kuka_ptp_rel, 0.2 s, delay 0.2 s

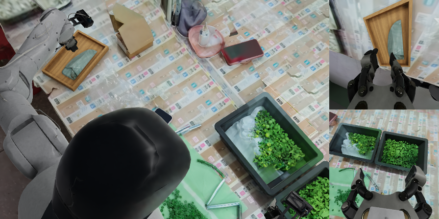R joints -89 -78 94 -127 -77 -3 65, 454 -259 239, 81 8 -58, 12 -99 3, 121. L joints 78 -28 -89 -56 45 -22 -58, 321 734 116, 18 27 -95, 7 -96 -26, 30. Camera 13 -204 1451, 28 33 -90, 77 -64 0

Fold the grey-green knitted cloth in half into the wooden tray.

L: PTP_REL {A1 0.55, A2 0.13, A3 -0.44, A4 -0.37, A5 -0.20, A6 0.15, A7 -0.06}
L: GRIP(30.2)
